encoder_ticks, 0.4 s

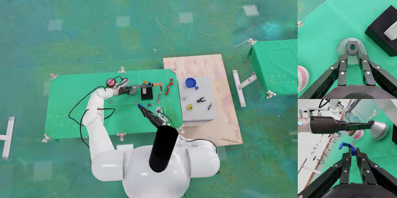R joints 34 -69 -84 52 52 -50 -56, 387 84 157, 71 68 -16, 32 -51 -80, 12. L joints -79 66 59 -24 80 47 -23, 578 178 84, 42 -40 -82, -66 -75 3, 22. Camera 55 30 1415, 30 -1 -95, -3 -100 0
2437,1257,1089,2639,2644,1483,1415,12,1150,2799,2719,1780,2953,2578,1787,22

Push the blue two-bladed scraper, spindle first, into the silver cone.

2429,1328,1064,2637,2566,1359,1394,0,1140,2749,2745,1689,2964,2607,1598,0
